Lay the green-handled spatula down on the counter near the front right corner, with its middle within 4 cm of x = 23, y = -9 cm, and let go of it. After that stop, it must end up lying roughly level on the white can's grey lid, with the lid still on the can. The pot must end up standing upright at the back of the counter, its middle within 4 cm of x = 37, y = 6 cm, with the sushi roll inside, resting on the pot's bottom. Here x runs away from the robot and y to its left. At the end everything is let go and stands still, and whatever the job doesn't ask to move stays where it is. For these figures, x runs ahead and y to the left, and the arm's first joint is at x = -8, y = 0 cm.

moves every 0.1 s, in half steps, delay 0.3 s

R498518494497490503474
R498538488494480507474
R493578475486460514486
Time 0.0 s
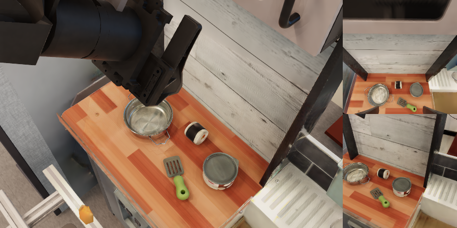C557 R495599332557564551568499426074

R486620467477444519508
R477656462469426525500
R473674463463412527500
R481684473460406525500
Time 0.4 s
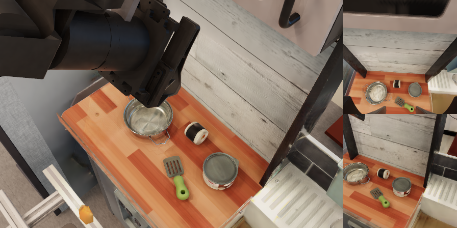C557 R497607327547569555577497437049

R487684477458402524500
R497676486458406520500
R505666490461410515500
R512634493467420508500
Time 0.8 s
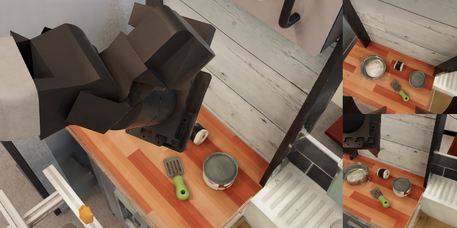C557 R499628323522581554595495468048

R520608497474428503500
R519580495478442500500
R510568492478454500500
R495548487482470503500
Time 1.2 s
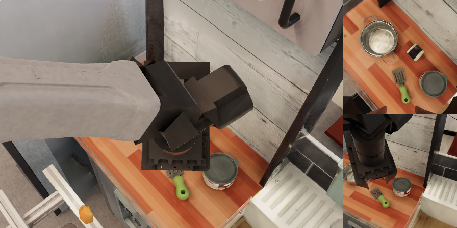C557 R503652322498591542600499507048

R491532486484482504500
R488522485489490506500
R486520486489494506500
R484522485490496508500
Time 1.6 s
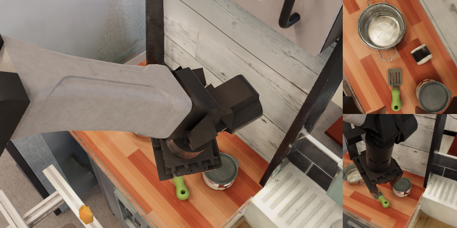C557 R506658323494593537597497524048

R484522485488496509500
R482520485491498510500
R483514489492498507500
R489506493495500504500
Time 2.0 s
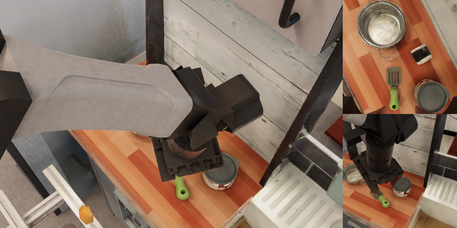C557 R506658323494593536596496526048

R495502498
hold
hold
hold
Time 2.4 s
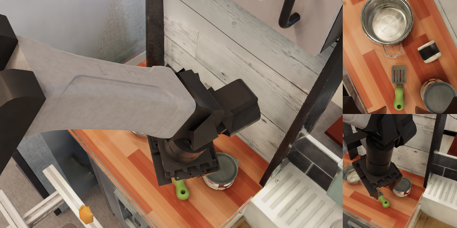C557 R504660322491594532596500527048

hold
R499516503503498501500
R500530504
R498534505503496501500
R501536508
R502532512505496496500
R503528514507498495500
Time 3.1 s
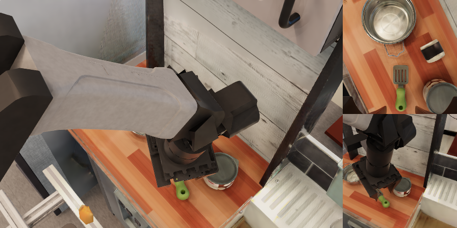C557 R504663321489594531596503527048

R503526514507498495500
R504520511505498496500
R505522513505498496500
R505522513505498496500
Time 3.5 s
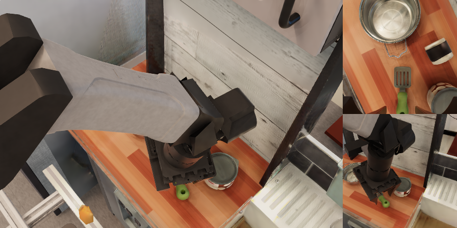C557 R503666321488595530596503528048

R504522511505500496500
R504518509505500496500
R503514507505500496500
R503510507505500496500
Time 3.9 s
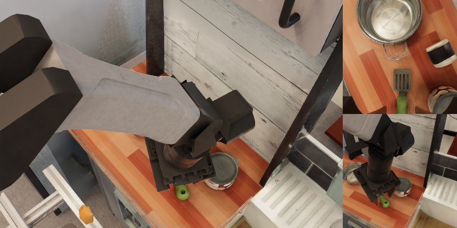C557 R503668322488595530596503529048

R502510506505500496500
R502510506
R502508506
R502506506
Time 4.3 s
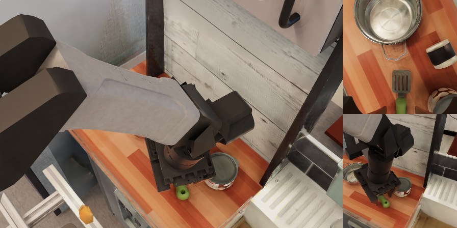C557 R503669322489594531596502529048

R502502506
R502500506
hold
hold
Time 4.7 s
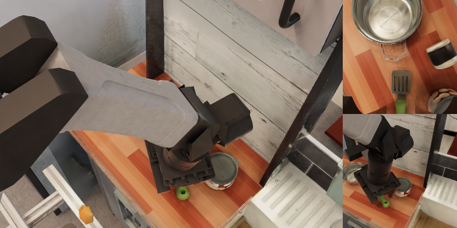C557 R504670323490594532596501529048

hold
hold
hold
hold
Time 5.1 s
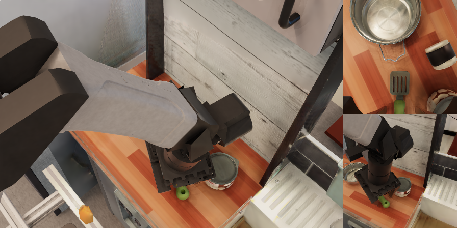C557 R504670323490594532596500529048

R498498501501500502460
R498498501501500502460
R498498501500500500471
R500498500500500500491
R499500498500500500491
R499500498500500500491
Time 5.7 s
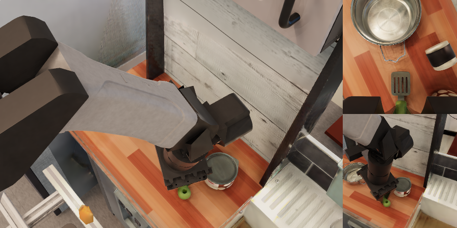C557 R504670323490594533596500529015

hold
hold
hold
hold
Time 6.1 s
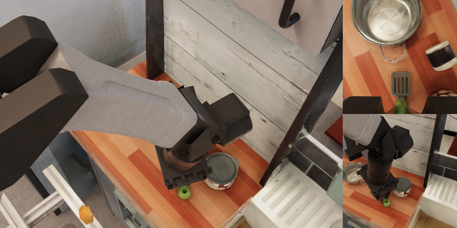C557 R504670323490594533596500529015

R505484502501500497490
R510470505502500495490
R511452507
R513436506504500494490
R514422508504500494490
R514418508504500492490
R510430488503510497490
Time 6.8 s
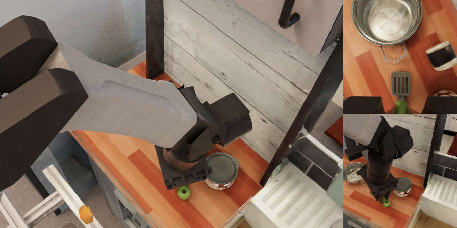C557 R503669323489594532596501529015

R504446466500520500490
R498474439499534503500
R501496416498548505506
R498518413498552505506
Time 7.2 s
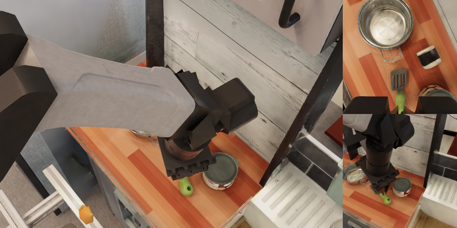C557 R505661322493594534596498526000

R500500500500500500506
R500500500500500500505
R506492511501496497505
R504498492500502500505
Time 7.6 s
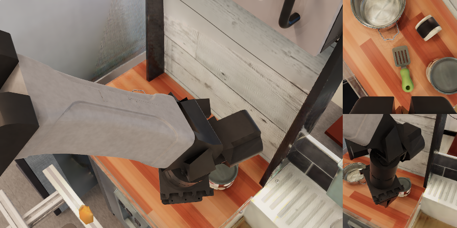C557 R503664311492594533600505508001

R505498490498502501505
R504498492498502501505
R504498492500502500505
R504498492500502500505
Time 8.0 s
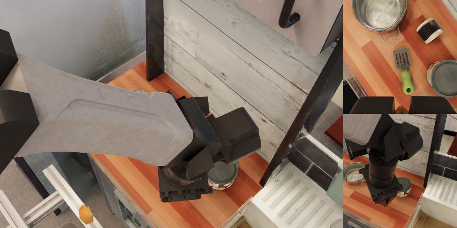C557 R503663314493594534599504512001

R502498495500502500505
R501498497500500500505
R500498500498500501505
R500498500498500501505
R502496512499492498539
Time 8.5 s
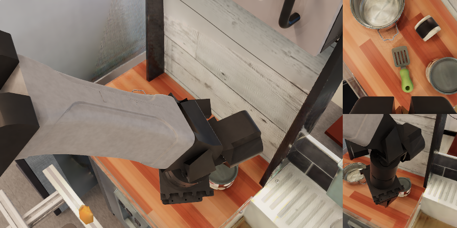C557 R503663313493594534599504511001

R505492526499484496539
R508490533499478496526
R510492537498476494500
R505498530499478496500
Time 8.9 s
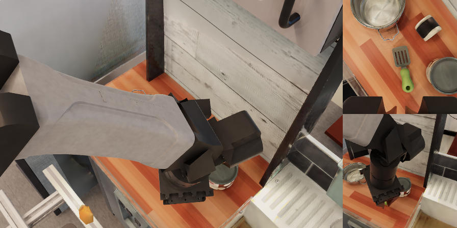C557 R503662313493594534599504512036

R501502521497482499500
R500502513496486500500
R501500515497486499500
R503500518497486499500
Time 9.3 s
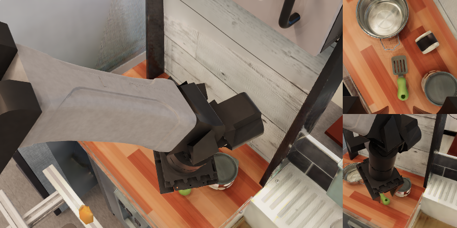C557 R505661318492594534598501522040

R503500520497486499500
R503502518497488499500
R500502511497490499500
R500502504497494499500
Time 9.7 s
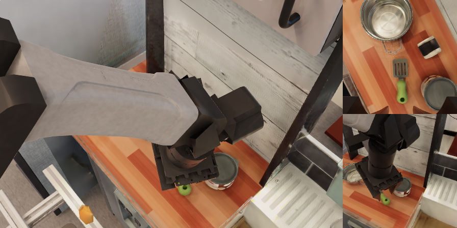C557 R505660321490594533596500527040

R501502504
R501502504
R501502504
R501504502
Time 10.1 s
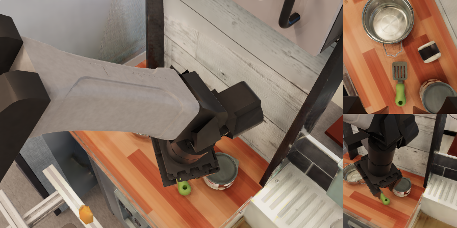C557 R505660321490594533595500530040

hold
hold
hold
hold
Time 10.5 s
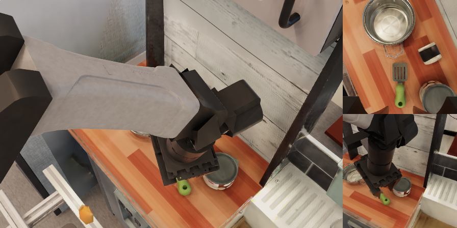C557 R505660322489594533595500531040

hold
R500516504497498499500
R498528511
R499534513
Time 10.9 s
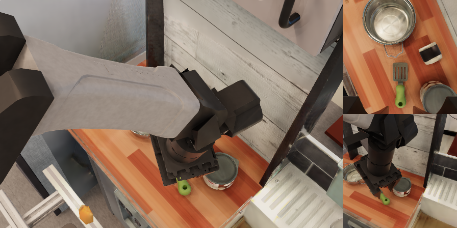C557 R505661322490594532595500531040

R502532512
R510528509502500495500
R509528507504502494500
R505530507
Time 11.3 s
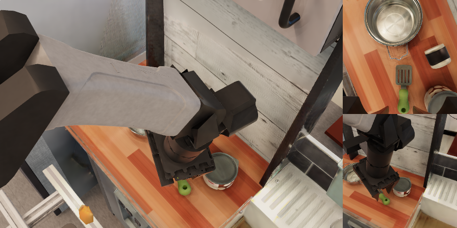C557 R504664323487595530594503533040

R502524506
R500524504
R500526504
R497528503
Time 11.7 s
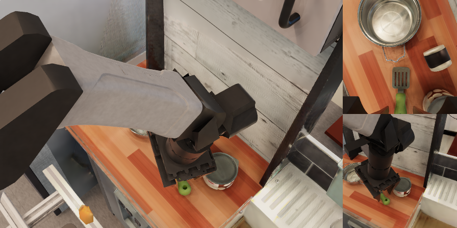C557 R505667324488595530594501534040

R497524503
R498518501
R500512500
R500512500
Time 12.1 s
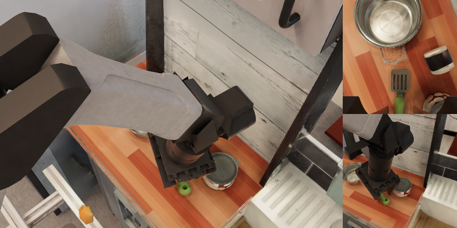C557 R505669325488595530594501534040

R497512499
R497512499
R497510499
R500504500
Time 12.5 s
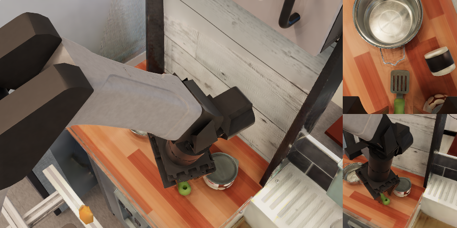C557 R505670325489594531594500534040

hold
hold
hold
hold
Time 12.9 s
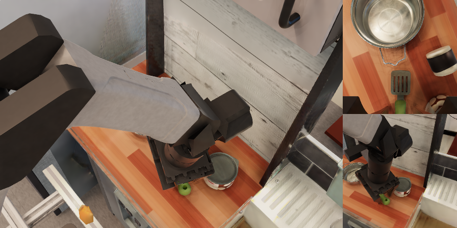C557 R505671325490594531594499533040

hold
R497500499498498501466
R497500499499498503466
R501500502500498500479
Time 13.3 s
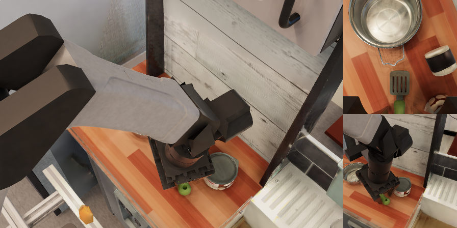C557 R505671325490594531595499533040

R501494502500498500490
R500494500500498500490
R500494500500498500490
R500494500
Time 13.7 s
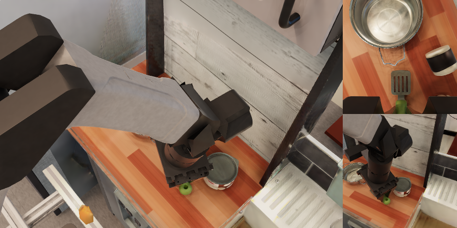C557 R504671325489594531595500532017

R500494500
R500494500
R500494500
R500494500
R500494500
R500494500
R500494500
R500494500
R503494501
R503496501
R503496503
R505496502
R506496504
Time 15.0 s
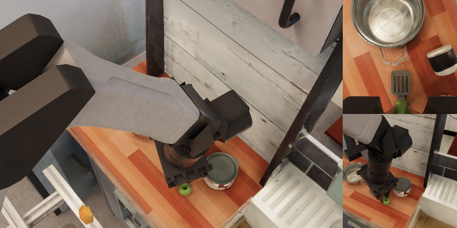C557 R504671324488595531595501533017

R506496504
R503496503
hold
hold
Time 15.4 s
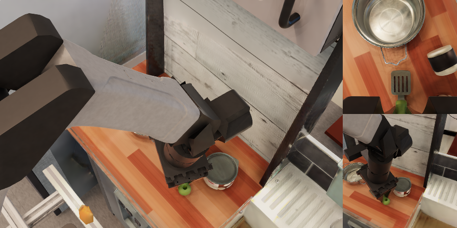C557 R504671324489594531594500533017

hold
R500492500
R500484500
R499466498
R501450497502502499490
R507444478501516497490
R507448457501530497490
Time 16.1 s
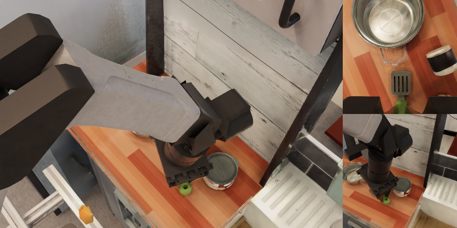C557 R504670324488595530594501533017

R503468435500542500490
R497490418500552504490
R489514419496550508490
R494524434498544505490
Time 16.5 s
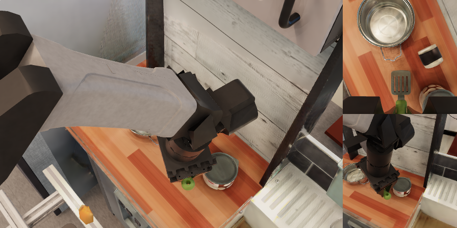C557 R507661321494594534597497525017

R504520458499536498490
R512520474500526494490
R513520484501520491490
R515522488501516491490
